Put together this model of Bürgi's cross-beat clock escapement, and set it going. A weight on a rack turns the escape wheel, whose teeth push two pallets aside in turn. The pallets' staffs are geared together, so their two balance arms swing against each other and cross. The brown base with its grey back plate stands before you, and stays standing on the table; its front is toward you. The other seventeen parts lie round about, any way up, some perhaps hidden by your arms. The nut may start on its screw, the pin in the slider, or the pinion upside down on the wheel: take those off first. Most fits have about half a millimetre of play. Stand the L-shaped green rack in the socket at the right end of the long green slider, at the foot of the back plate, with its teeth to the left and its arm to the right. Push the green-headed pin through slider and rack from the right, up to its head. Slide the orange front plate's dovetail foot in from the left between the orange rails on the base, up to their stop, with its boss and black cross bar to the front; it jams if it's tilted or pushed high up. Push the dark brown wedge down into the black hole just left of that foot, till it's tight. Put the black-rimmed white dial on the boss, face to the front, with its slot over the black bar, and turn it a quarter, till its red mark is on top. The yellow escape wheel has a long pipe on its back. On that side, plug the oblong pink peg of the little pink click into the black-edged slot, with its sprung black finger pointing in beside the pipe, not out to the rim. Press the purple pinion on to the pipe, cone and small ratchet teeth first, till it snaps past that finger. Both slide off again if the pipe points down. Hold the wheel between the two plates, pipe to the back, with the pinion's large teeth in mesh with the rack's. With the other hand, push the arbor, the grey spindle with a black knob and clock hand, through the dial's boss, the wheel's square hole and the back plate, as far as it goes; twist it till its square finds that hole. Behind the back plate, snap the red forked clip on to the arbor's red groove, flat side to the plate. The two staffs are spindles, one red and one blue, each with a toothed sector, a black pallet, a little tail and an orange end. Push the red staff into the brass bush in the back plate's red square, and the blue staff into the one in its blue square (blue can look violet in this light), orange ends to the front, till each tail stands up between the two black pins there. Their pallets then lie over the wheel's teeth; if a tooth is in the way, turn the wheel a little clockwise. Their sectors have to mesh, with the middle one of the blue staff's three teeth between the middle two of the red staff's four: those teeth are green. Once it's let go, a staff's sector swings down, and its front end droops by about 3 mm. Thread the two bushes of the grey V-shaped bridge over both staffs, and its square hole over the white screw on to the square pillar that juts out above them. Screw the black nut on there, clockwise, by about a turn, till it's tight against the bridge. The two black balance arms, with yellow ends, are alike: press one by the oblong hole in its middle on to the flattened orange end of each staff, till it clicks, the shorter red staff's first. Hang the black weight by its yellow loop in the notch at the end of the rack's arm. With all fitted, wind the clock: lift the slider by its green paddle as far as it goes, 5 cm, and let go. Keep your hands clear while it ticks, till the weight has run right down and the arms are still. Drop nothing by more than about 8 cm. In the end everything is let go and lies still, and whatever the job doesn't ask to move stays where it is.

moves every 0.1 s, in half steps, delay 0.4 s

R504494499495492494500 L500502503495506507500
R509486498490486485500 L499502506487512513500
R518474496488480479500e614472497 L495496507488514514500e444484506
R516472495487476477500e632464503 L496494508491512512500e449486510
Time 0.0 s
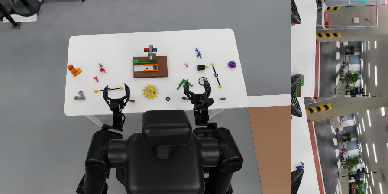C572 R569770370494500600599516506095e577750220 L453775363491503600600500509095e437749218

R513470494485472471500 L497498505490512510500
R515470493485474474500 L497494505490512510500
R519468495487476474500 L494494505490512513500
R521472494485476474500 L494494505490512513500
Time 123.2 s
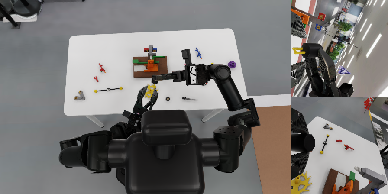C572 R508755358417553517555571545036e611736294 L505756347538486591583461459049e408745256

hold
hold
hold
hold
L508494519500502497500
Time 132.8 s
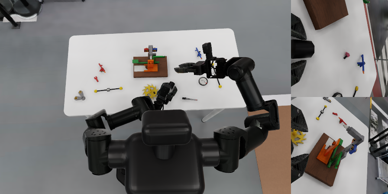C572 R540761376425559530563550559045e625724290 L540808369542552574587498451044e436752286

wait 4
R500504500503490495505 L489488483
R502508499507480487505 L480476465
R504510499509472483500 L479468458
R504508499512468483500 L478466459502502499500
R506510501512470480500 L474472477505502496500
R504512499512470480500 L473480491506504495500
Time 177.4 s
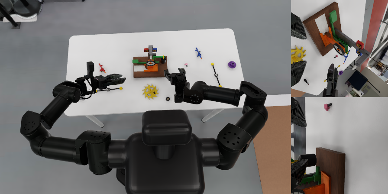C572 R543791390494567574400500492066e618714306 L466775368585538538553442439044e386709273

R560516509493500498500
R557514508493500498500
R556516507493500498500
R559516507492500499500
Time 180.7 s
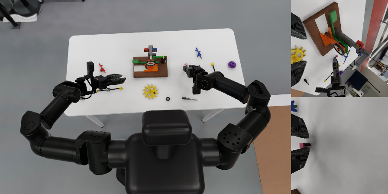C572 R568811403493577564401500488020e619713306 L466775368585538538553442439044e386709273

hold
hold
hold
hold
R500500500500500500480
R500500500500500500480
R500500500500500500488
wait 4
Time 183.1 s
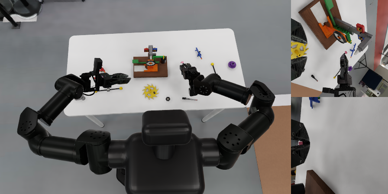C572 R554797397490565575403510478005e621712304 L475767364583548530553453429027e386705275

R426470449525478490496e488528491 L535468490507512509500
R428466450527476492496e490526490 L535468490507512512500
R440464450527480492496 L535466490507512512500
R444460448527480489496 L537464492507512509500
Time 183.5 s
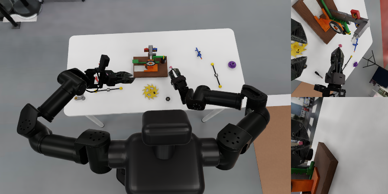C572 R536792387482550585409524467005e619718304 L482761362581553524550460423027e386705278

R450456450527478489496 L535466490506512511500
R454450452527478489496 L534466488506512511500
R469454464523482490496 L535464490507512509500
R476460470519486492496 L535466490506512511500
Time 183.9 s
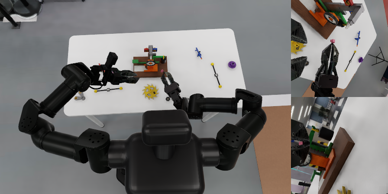C572 R523783377471533590417538459005e617721303 L488756359578560520546467418027e388704283

R487460474519488492496 L539462487507514512500
R488458471519486492496 L541460488508516514500
R490444467524482491496 L525474493506510508500
R490434462527480489496 L510488500
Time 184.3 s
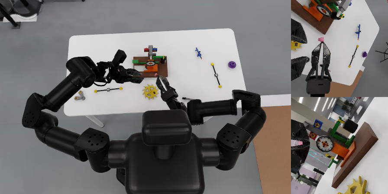C572 R515773368460519590426551456005e617720303 L495750357574566516542473413027e392704290

R497438467525484490496
R499446473521486491496e526478485
R503472488511494494496e517490486
R508492501
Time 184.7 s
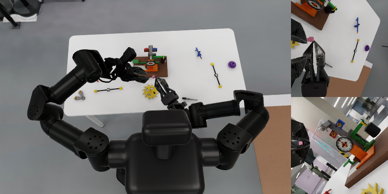C572 R511762361449506586436563457005e620717303 L500745355571569514538479410027e395703297

R504500502
R504500502
R502498503
R502498503
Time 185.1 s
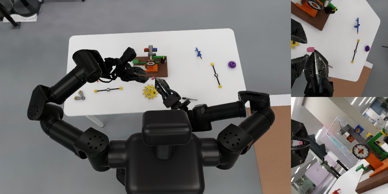C572 R511755357444500583441569459005e623714301 L500745355571569514538479410027e395703297

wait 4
L512514503500498497500
L522526505501498494500
L521530501
L518524501
L515518506
L512518503
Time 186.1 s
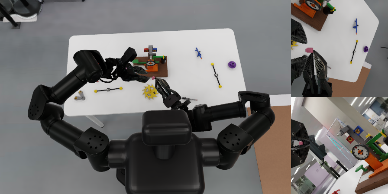C572 R511755357444500583440569460005e623714301 L501746356572568515538480410027e396704297

L510516503
L510514503
L509512505
L509512505
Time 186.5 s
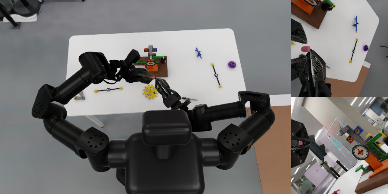C572 R511755357444500583440569460005e623714301 L506750357572568514537479410027e398707299

L505512503
L501508502
L498504501
hold
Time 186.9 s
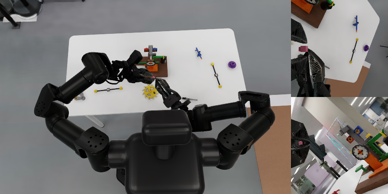C572 R511755357444500583440569460005e623714301 L508752357572568514537479410027e399708300

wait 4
L500502500502500499472
L500500500502500499472
L500500497500500500482
L502500499500500500489
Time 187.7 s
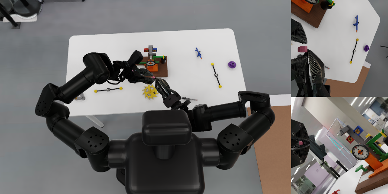C572 R511755357444500583440569460005e623714301 L508753357572567514538479410027e399709300

L502500499500500500489
L500500500500500500489
hold
hold
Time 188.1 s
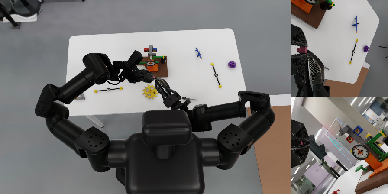C572 R511755357444501583441569460005e623714301 L508753358573567515538479410012e399709300

hold
hold
R500500500500500500514
R500500500500500500511
R500500500500500500508
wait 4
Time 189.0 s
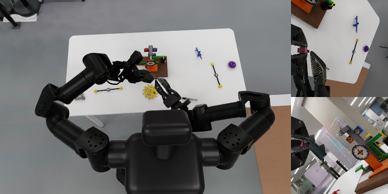C572 R511755357444501583440569460014e623714301 L508753357573567515538479410012e399709300

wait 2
R510500484
R521500471
R527506461
R528506458
R527506461
R527504463
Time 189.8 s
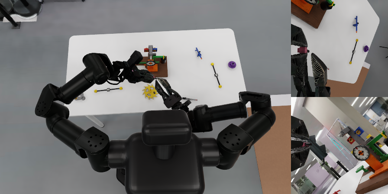C572 R513754355444500583440570460015e625713299 L508753357573567515538479410012e399709300

R515504478e508486497
R505506491e499490508
hold
hold
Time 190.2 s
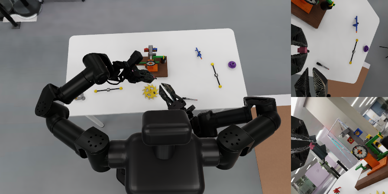C572 R518754347444500583441570460015e628711295 L508753357573567515538479410012e399709300

hold
hold
hold
hold
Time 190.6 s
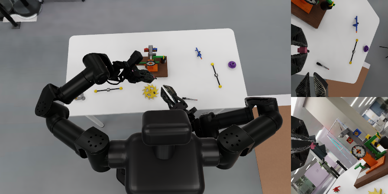C572 R519755346444500583440570460015e629710295 L508753357573567515538479410012e399709299

hold
R513508510488504501500 L514522502503500498490
R526516520478510502500 L527544505508500497490
R535512528472514504500 L530554496504502499490
R538512529468516505500 L527546499504502499490
R539510527469518506500 L524542504506500498490
R534508524471516508500 L522544503504500499490
R537512522463520511500 L528552501506500498490
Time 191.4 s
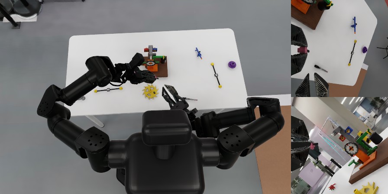C572 R523759349449513585437562453015e631708293 L512760358574565517537482409012e401713299

R543512522460524514500 L532558505508500497490
R542508521460526517500 L534566501506502498490
R540508519460528517500 L535564503506500498490
R534504514462528520500 L535564503506500498490
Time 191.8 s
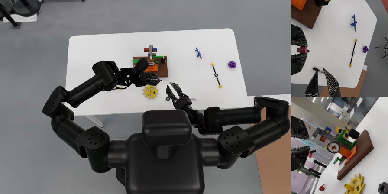C572 R531764353460534585427544448015e634703290 L518768360575563521537487408012e404718299

R530504512463528521500 L534566504508500497490
R530506512463528521500 L534566504508500497490e531544488
R527502512465530523500 L533568500506500498490
R524500511466532524500 L532566502506500498490
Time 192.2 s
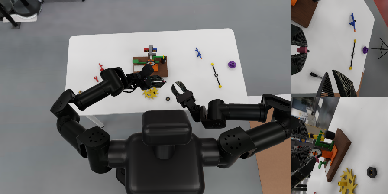C572 R539768355470556577413517454015e636699288 L526780362576560525536492407012e409726298

R521500511466532524500 L529568505506500498490
R520500510467532523500 L520574502
R516496510469532525500 L510580500500500500490
R512498509470534526500e504502492 L500562500
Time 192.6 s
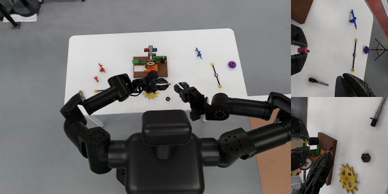C572 R544770355474573563404489473015e637696287 L533792363578556528535498406012e415734297

R513496513471536525500e504504492 L498546497
R509502505468534528500 L498520501
R507500509470534526500 L499508498
R510498513470536526500
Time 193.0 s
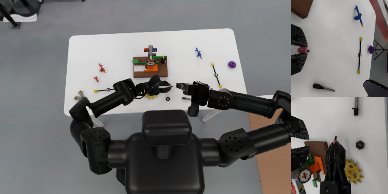C572 R546770356473582550405468502015e638694286 L536806363579554529535499406012e421739296

R504498512471536528500
R506498513473538527500
R506500513473538527500
R504500515473536527500
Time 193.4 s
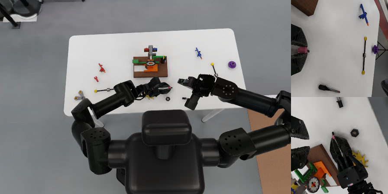C572 R547771357467587536419454536015e638694286 L536808363579555529535499406012e422740295

R505500516473536527500
R504500518473538527500
R502500516473538527500
R500502516471536528500
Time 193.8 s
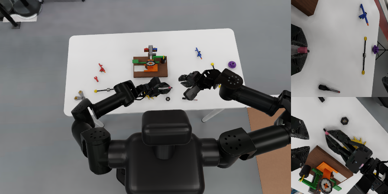C572 R547771359457586527443451566015e638694285 L536808363579555529535499406012e422740295

R501504517471536528500
R500504520473536527500
R499504518473536527500
R501506517471536528500
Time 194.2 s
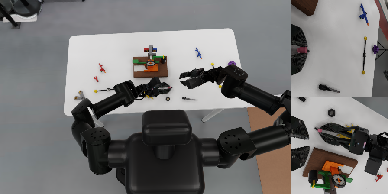C572 R547771362446581522475459588015e638695286 L536809363579555529535499406012e422740295

R501506517471534528500e498520497
R502508519471534528500e498522497
R498510517471534531500
R500510516468534530500
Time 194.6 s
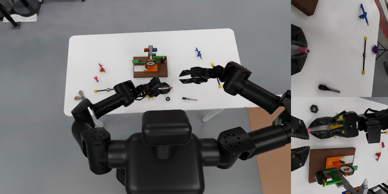C572 R546771365435573521507478597015e638697286 L536809363579555529535499406012e422740295

R498508517469532532500
R499506518471532531500
R498508517469530532500
R497504515475526530500
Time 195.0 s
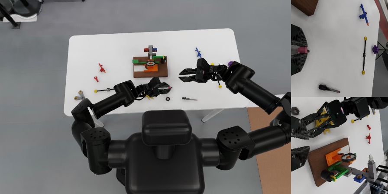C572 R546772368425562523533505594015e637700286 L536809363579555529535499406012e422740295

R498506514479522525500
R499504511480518523500
R498500514480518526500
R499500511482516522500
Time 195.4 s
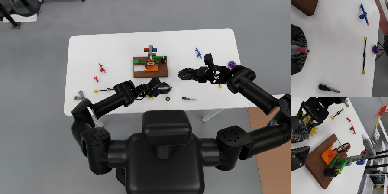C572 R545772372418549528548534581015e636703286 L536809363579555529535499406012e422740295

R500502510485514517500
R499500506493508511500
hold
hold
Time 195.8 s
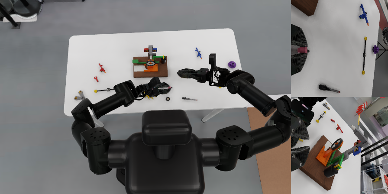C572 R544772374414539532550554568015e635706286 L536809363579555529535499406012e422740295

hold
hold
L500500500500500500514
L500500500500500500509
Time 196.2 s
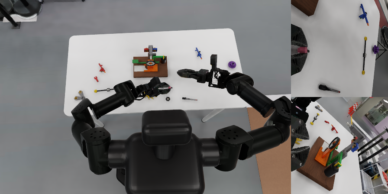C572 R544772375413536534549559564015e635707286 L536809363579555529535499406012e422740295

L500500500500500500506
hold
hold
hold
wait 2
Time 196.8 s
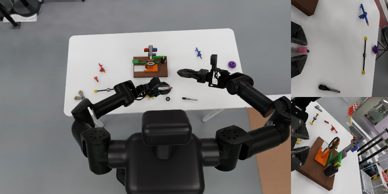C572 R544772375413536534550559564015e635708286 L536809363579555529535499406020e421740295

R486514488509498498513 L479486493
R473530478519494495513 L460474485
R464538464516492495510 L453464489
R468534469512494496500 L454460490
R471530472515496496500 L457466501
R471530472515496496500 L463472511
R470532468512494496500 L464470516
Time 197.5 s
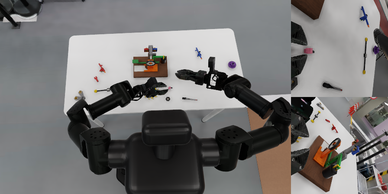C572 R540776373413534536549550571027e634710285 L529805361578555529535499406020e416737293

R471530472515494496500 L459466519
R471530472515494496500 L458466521501500502500
R472534471513496497500 L456466522
R472532474515496496500 L459466519
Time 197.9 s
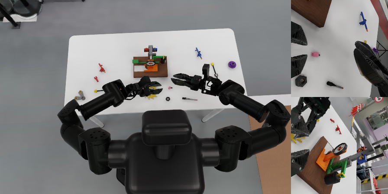C572 R535782368413533537549540578028e633714284 L520800362578555529535499406020e408732291

R472534474513494494500 L462470520
R472530474515494496500 L464470518
R473530475515496496500 L461470518
R473532473512496496500 L458468521501500502500
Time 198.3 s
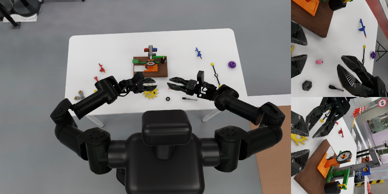C572 R529787363413531538547528584028e631718284 L511794366577556529535499406020e403727290

R472530474515496496500 L456466522
R473530475515496496500 L458466521
R473532473513494497500 L459470519
R471534472516494495500 L459472519500500500500
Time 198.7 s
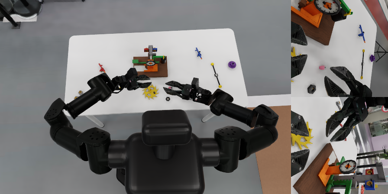C572 R524793359413529539545517588028e628723284 L502789369577557528535499406020e399723289

R466538470518494494500 L459472519e491490492
R478524479509496498500e483526491 L456470522e491490492
R493510491e494514489 L453472521500500503500
L453472521
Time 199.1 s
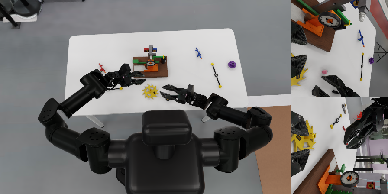C572 R519799355412527539542504591028e625729283 L493784372577557528535499406020e396719287

L457468523
L458472521
L459472519
L455470520
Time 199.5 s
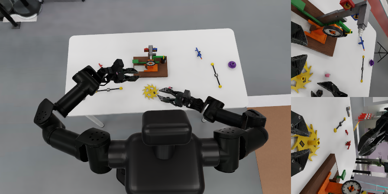C572 R516801352412526539541500591028e622732282 L484779375577558527534499406020e394716286

L453470521500498500500
L452468523
L453468521501500502500
L450468524
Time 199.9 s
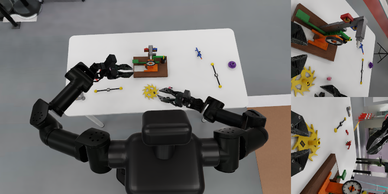C572 R516801352412526539540500591028e622732282 L475774378577558527534499406020e392712285

L449466525
L468478518
L489490509
L501496502
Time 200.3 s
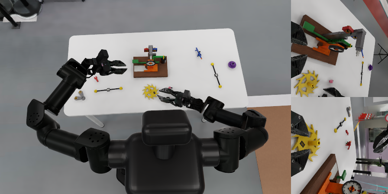C572 R516801352412526539540500591028e622732282 L466768382576559527534498406020e391710285

hold
hold
hold
hold
